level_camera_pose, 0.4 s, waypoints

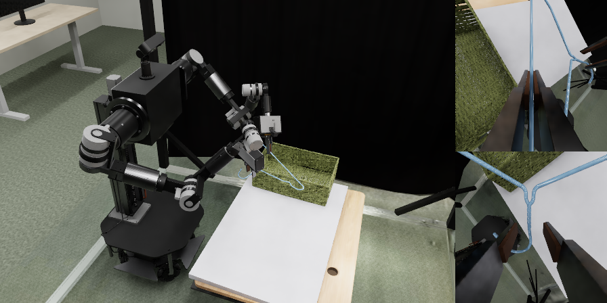R 104 1081 1418, 9 96 26, 58 16 -80, 34. L 196 1059 1548, 7 83 -56, -78 -30 -55, 4. Base. Camera 1326, 0 56 83, 100 0 0
R526770604509596526558516420034 L549765637507583444422470445004 B500500500

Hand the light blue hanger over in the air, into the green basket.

R520758591517593534558518420074 L549765637507583445422471445000 B500500501
